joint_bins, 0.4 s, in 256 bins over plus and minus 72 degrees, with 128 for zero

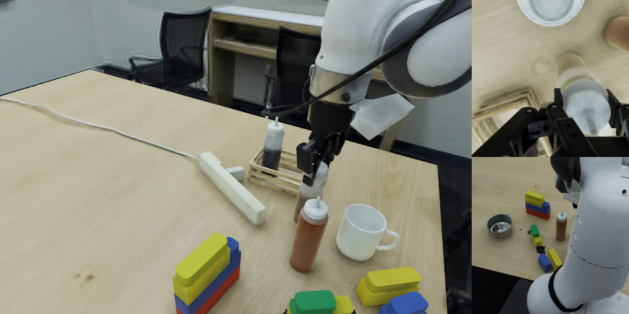R joints 7 11 9 -135 -3 147 27, 495 139 147, 0 0 -100, 17 98 0, 43. Camera 353 608 494, 49 -67 -56, -79 -61 5

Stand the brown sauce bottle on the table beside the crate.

128 131 128 128 127 131 129 10
